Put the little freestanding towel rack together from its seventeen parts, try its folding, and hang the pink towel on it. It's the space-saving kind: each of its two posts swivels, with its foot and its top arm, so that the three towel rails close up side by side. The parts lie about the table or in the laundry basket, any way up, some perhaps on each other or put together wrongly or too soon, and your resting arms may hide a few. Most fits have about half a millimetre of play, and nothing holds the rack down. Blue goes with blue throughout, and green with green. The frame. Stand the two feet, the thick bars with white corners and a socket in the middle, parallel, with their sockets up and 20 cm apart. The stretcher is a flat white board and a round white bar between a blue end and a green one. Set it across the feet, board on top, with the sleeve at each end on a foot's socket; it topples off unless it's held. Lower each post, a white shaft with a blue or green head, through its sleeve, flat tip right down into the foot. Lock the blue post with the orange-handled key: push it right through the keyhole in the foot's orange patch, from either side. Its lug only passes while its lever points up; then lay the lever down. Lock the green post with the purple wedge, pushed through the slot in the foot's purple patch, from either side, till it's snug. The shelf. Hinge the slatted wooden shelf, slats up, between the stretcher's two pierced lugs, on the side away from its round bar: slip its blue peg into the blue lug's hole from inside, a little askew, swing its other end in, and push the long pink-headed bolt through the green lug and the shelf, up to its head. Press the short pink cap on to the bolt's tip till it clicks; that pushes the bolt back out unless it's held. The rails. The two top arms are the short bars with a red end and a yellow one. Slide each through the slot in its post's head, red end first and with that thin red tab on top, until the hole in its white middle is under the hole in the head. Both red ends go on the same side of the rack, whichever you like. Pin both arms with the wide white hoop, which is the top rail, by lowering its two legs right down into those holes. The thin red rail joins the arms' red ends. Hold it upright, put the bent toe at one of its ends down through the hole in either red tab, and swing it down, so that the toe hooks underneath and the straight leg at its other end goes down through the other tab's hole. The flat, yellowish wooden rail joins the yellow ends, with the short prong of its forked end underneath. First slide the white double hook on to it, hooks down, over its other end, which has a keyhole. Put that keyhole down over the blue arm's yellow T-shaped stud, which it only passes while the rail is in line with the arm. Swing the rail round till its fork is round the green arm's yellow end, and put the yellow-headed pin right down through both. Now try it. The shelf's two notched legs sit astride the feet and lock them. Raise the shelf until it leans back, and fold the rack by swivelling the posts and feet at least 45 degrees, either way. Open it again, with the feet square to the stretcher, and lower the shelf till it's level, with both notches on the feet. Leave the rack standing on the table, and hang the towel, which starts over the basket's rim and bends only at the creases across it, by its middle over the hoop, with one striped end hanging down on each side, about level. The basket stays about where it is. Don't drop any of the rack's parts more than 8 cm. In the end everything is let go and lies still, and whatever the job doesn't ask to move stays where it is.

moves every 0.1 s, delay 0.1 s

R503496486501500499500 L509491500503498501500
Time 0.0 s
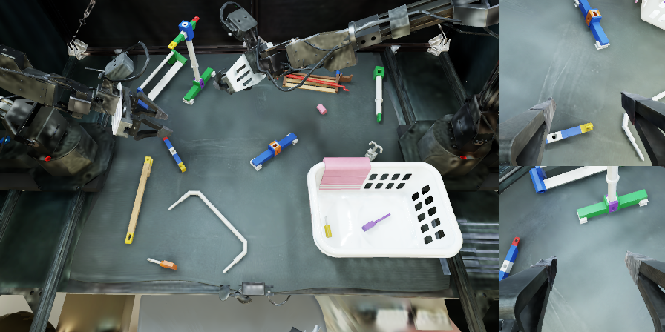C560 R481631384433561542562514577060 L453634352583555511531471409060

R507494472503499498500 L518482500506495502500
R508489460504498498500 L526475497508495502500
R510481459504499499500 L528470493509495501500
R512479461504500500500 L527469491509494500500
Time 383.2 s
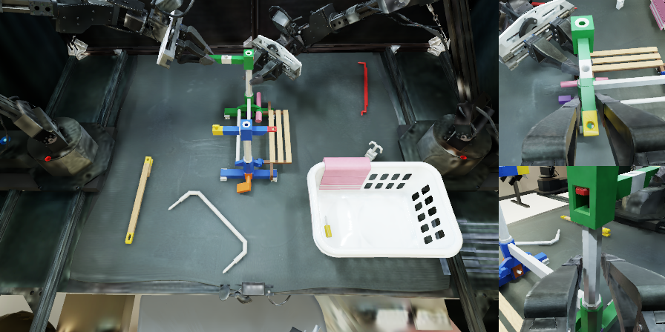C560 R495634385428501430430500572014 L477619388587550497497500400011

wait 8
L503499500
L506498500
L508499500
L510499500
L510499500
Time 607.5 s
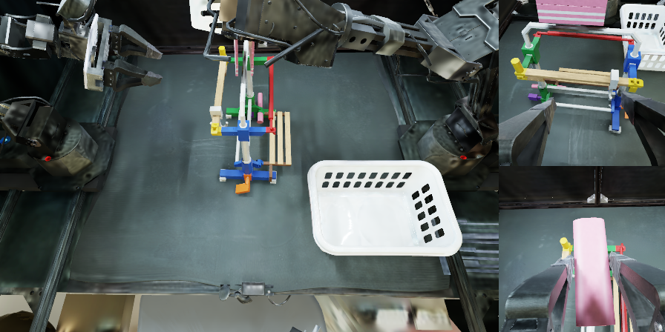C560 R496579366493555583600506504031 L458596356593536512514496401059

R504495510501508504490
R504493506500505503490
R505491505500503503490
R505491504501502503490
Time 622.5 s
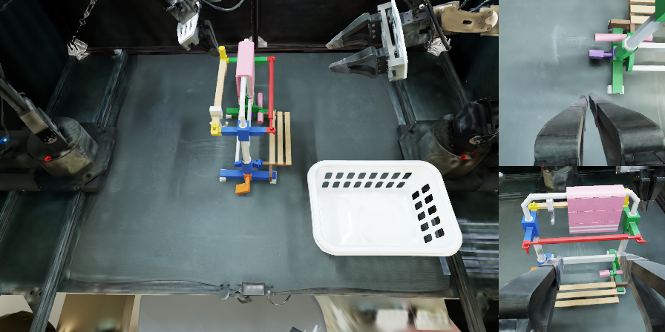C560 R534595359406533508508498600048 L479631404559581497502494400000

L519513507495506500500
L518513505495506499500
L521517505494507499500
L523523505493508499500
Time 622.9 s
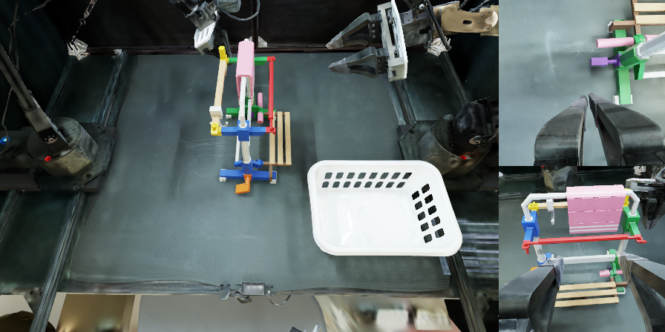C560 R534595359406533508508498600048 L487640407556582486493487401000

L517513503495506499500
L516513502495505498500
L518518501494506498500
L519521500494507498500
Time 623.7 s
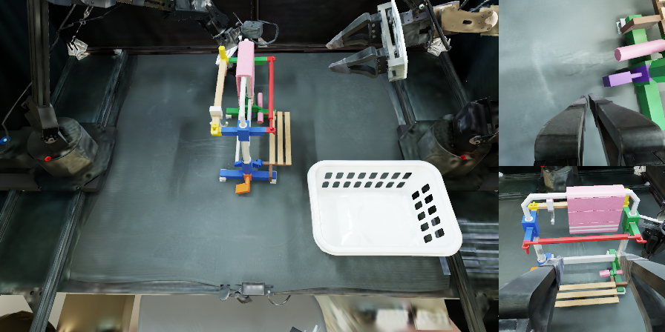C560 R534595359406533508508498600048 L496660407551579467479474406000

L508501493498502497500
L508497494499502496500
L508495495500502496500
L508494494500502497500
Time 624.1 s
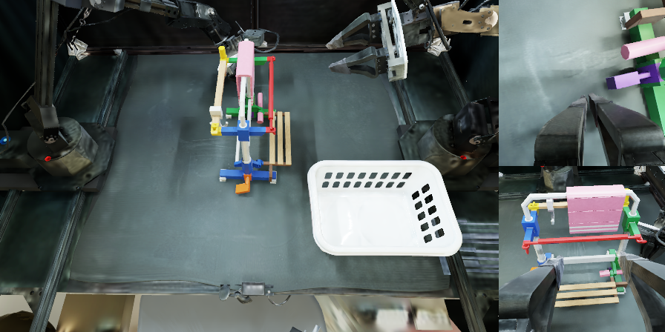C560 R534595359406533508508498600048 L497665406550578463477471407000

L507494494499502497500
L507494495499502497500
L507493495499501497500
L506490497500501497500
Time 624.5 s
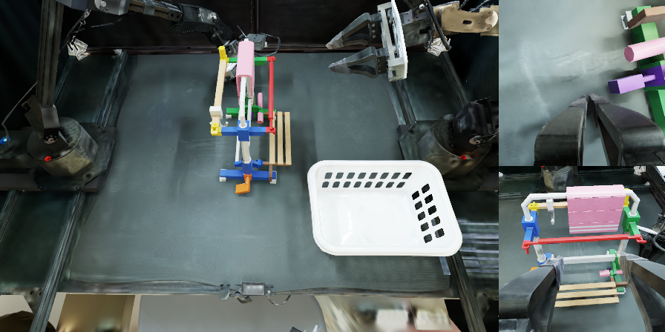C560 R534595359406533508508498600048 L498668405550578462476470408000

L505490497
L504490497
L504491496
L503491496
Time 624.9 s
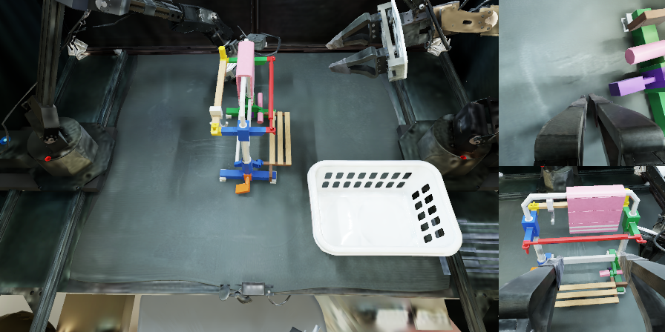C560 R534595359406533508508498600048 L499668405551577462476470408000

L504490497
L502492499
L501492500
L501492501
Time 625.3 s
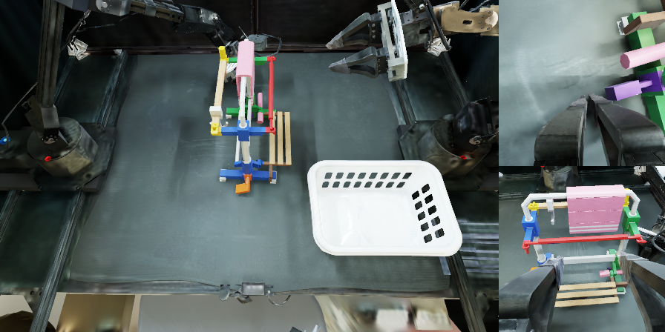C560 R534595359406533508508498600048 L499667404551577461475470408000

L501494501
L500497500
hold
hold
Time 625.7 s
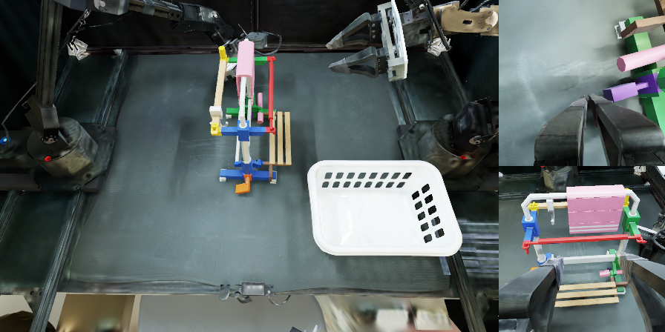C560 R534595359406533508508498600048 L500666404552576461475471408000

hold
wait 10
L500499497
L500499494
L500499495
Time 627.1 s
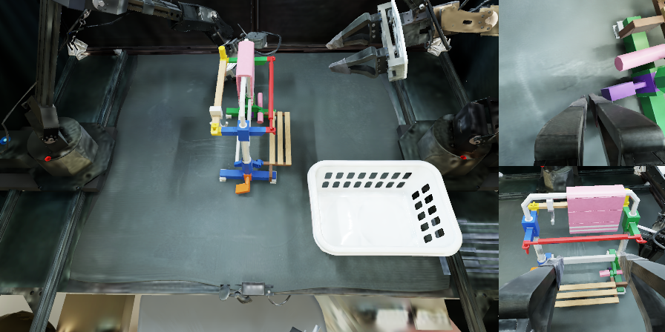C560 R534595359406533508508498600048 L499665403552576461475471408000

L501500494
L501499493
L501499493
L500500494
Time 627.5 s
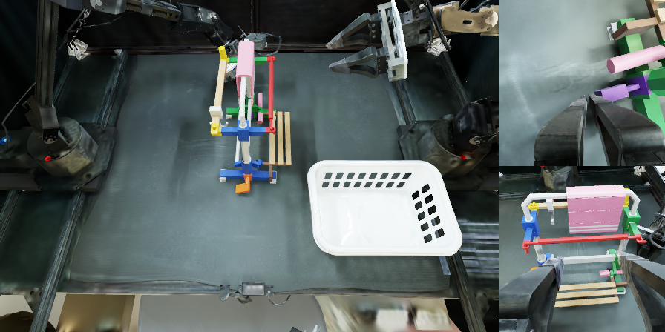C560 R534595359406533508508498600048 L499665402552576462475471408000

L500500495
L500500496
L501500494
L501501494
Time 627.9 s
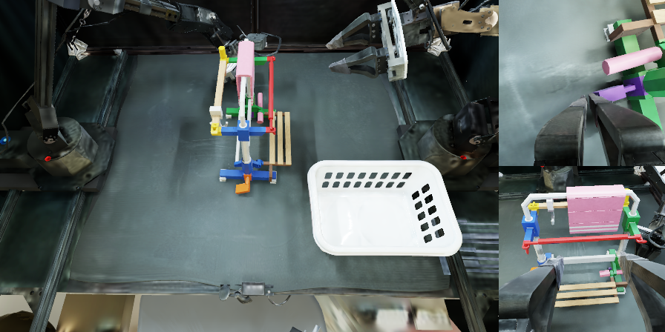C560 R534595359406533508508498600048 L499665401552577462475471408000

L501501494
L501500495
L501502495
L501501495
L502501494
L502501495
L501502496
L501501497
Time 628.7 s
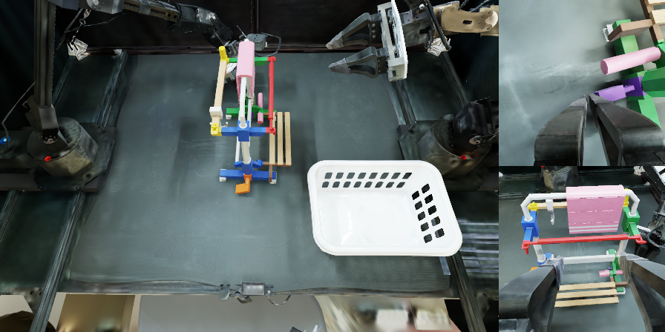C560 R534595359406533508508498600048 L499664400552577462475471408000

L501501498
L500501498
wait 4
L501497513
L502495525
L498479530503496500500
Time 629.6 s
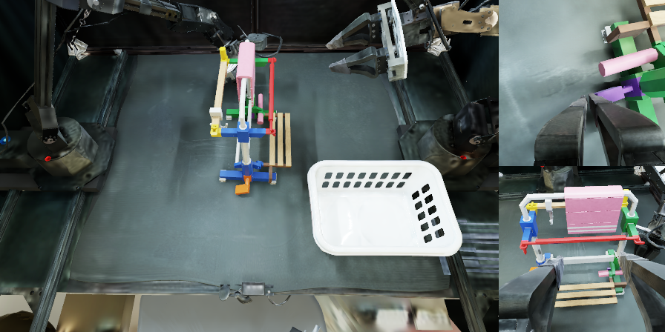C560 R534595359406533508508498600048 L500663400551576461473471408000

L489466532507491501500
L481448527511487499540
L475438520513486498540
L469437513514484497540
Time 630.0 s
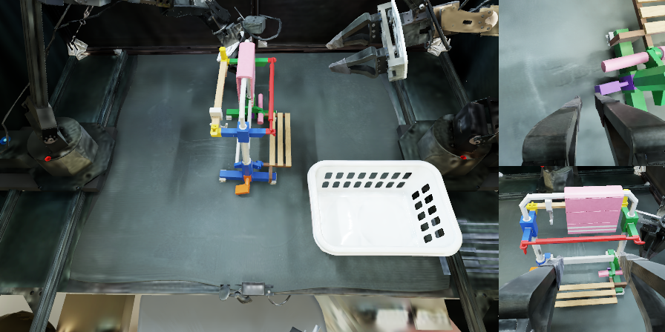C560 R534595359406533508508498600048 L497652405553579470481476405021

L465440509514484496529
L462443503515484495516
L461447497514483495506
L461452488513484494500
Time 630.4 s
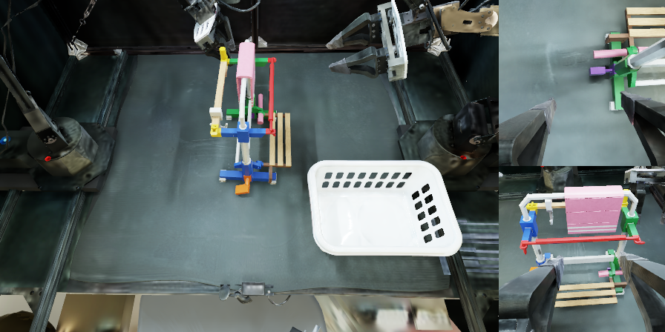C560 R534595359406533508508498600048 L486630404560580492498492400059

L461457481513485493500
L467467479511488493500
L474476480509490493500
L477482481508492494500
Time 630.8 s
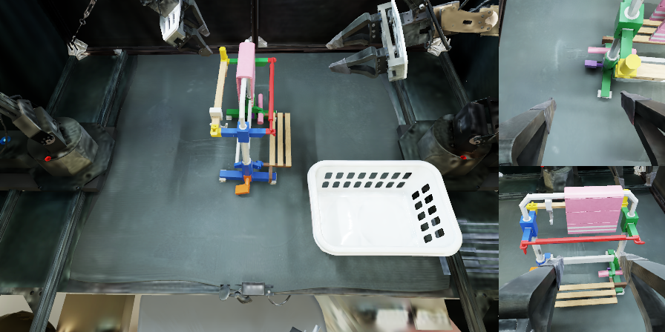C560 R534595359406533508508498600048 L474614394566574512513504401059

L485490490506494496500
L488491488505496495500
L488492482504496493500
L489490478504496492500
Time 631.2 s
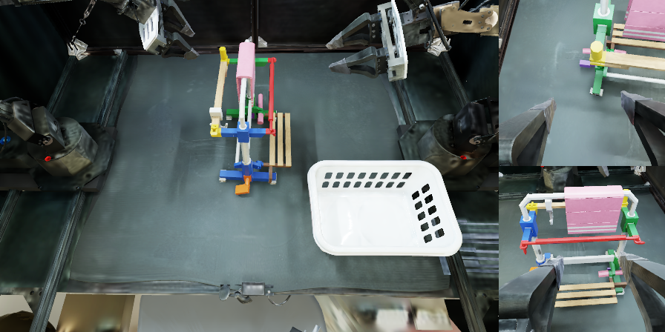C560 R534595359406533508508498600048 L468608386571568520520508402059

L491490475503498491500
L492490474502499490500
L494493478502500492500
L494493477501501491500
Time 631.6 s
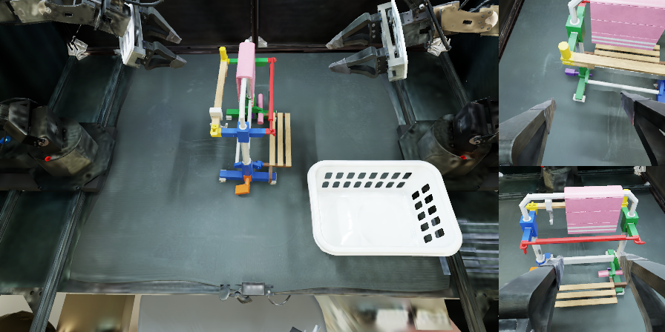C560 R534595359406533508508498600048 L464603373579558522522506403059

L495493478501502490500
L496492480501502490500
L499497489501501494500
L500499492501502495500
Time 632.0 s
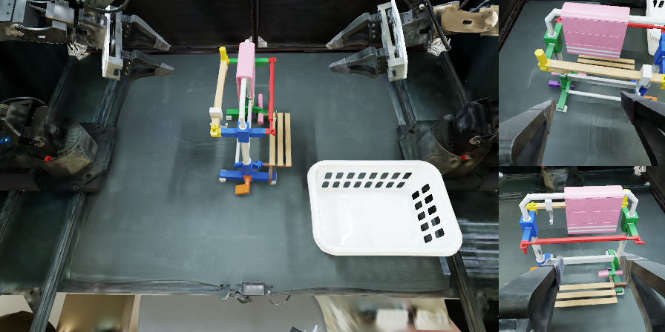C560 R534595359406533508508498600048 L460598363586547518520502402059

L500500494500501496500
L500499493499501496500
L501500493500501497500
L502501496501501497500
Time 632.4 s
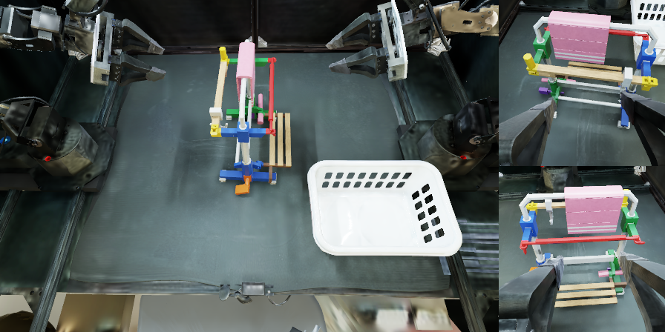C560 R534595359406533508508498600048 L458596359590541515517498402059

L503502497501501498500
L503502498501501499500
L503502497500500499500
L503501497500500498500
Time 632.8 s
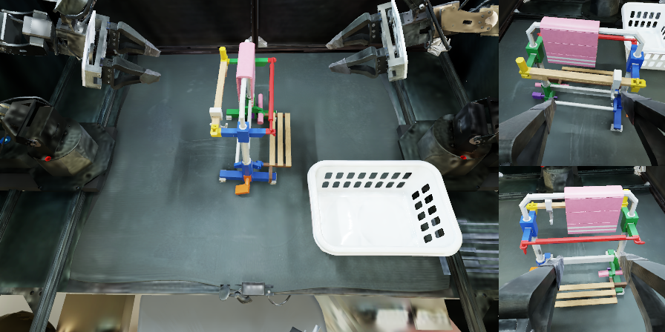C560 R534595359406533508508498600048 L457595356592537512515496401059

L504503499
L505504503
L506505504
L506505504
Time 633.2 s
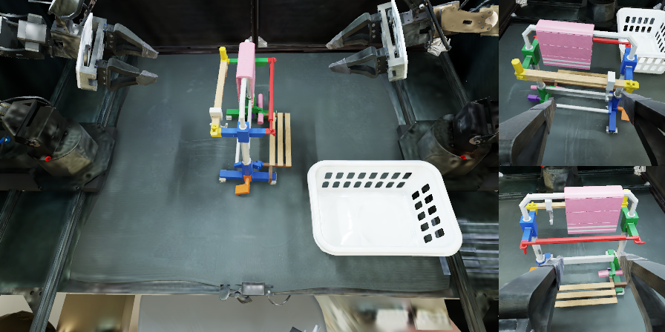C560 R534595359406533508508498600048 L457594355593535511514495401059

L506505504
L506504504
L505505504
L504503503
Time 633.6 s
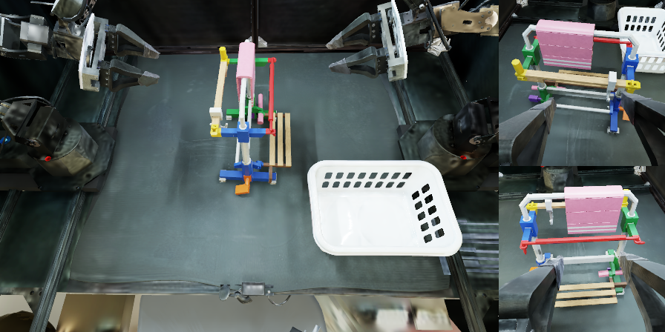C560 R534595359406533508508498600048 L457595355593535512514496401059

L502501502
hold
hold
hold
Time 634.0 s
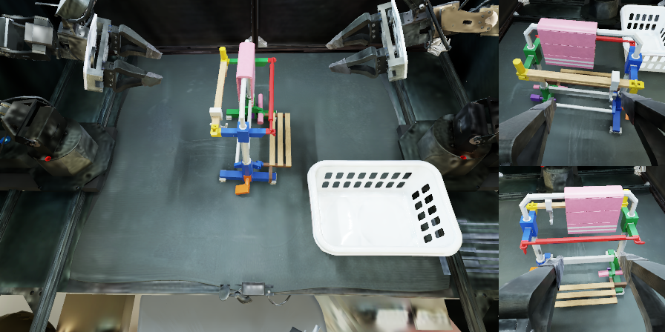C560 R534595359406533508508498600048 L458596356593536513515497401059

hold
hold
hold
hold
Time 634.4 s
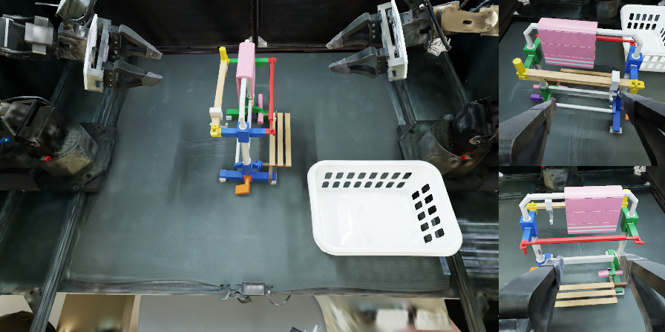C560 R534595359406533508508498600048 L458596356592536513515497401059

hold
hold
hold
hold
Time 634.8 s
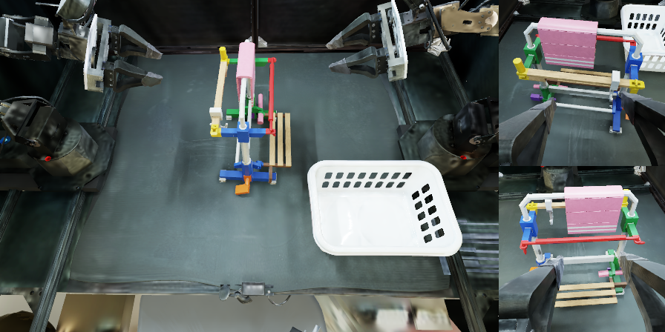C560 R534595359406533508508498600048 L458596356592536513515497401059

hold
hold
hold
hold
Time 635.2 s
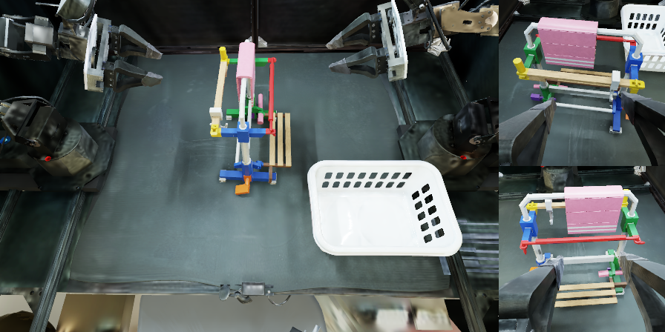C560 R534595359406533508508498600048 L458596356592536513515497401059

done
